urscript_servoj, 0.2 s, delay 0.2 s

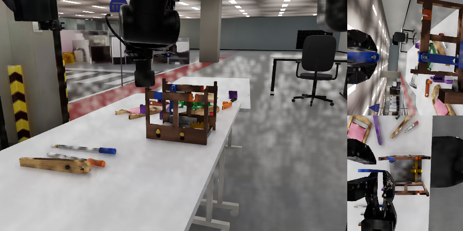R joints -94 -37 93 -76 -4 -49 78, 472 -112 328, -7 22 -97, 6 98 21, 26. L joints -89 23 -139 -74 -85 38 40, 467 -86 269, -5 -98 -21, 100 -3 -8, 22. Camera 174 842 318, 27 -92 -27, -96 -28 0
servoj([-1.6334, -0.6502, 1.6213, -1.3187, -0.0622, -0.8576, 1.3592]) # right
rq_move(186) # right
servoj([-1.5567, 0.3989, -2.4283, -1.2909, -1.4775, 0.6652, 0.6993]) # left
rq_move(198) # left

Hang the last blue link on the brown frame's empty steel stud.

servoj([-1.6121, -0.6450, 1.6245, -1.3241, -0.0305, -0.8475, 1.3337]) # right
rq_move(185) # right
rq_move(254) # left
